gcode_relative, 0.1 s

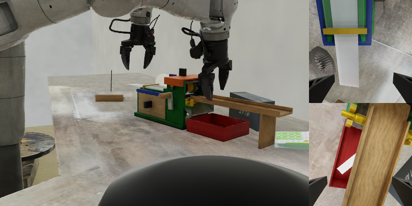R 589 -229 142, 16 18 -97, 81 54 23, 89. L 464 153 187, -5 15 -99, -95 -30 0, 88. Camera 49 -1060 294, 37 91 -19, 93 -37 0

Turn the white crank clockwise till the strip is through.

T1 G91 G1 X-7.5 Y4.4 Z3.6 A-1.8 B-2.2 C5.2 S89.6
T2 G91 G1 X0.0 Y0.0 Z0.0 A0.0 B0.0 C0.0 S89.8
